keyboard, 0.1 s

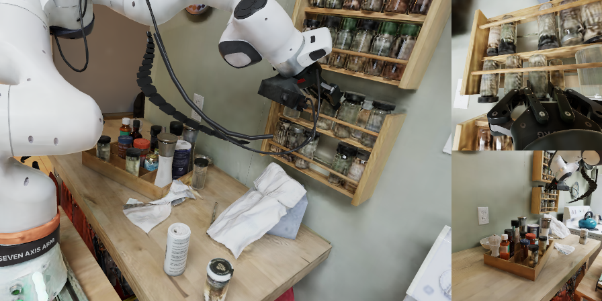R 298 118 738, 77 52 37, -44 0 90, 41. Camera 520, 7 37 92, 98 -18 0

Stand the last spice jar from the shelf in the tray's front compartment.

> f1 w1 x40
